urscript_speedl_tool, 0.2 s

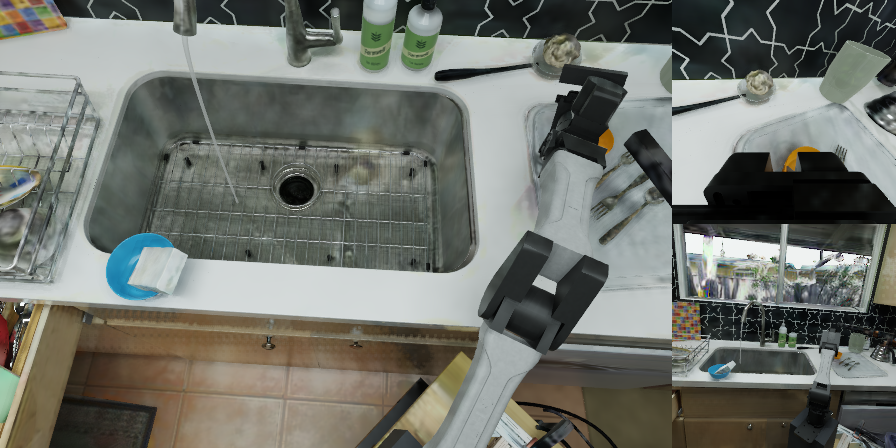R 450 709 502, 47 51 72, 88 -24 -41, 4. Camera 996, 0 91 41, 100 0 0

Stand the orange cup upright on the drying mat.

speedl(in_tool([-0.002, 0.000, 0.000, 0.00, 0.00, 0.00]), a=5)
rq_move(255)
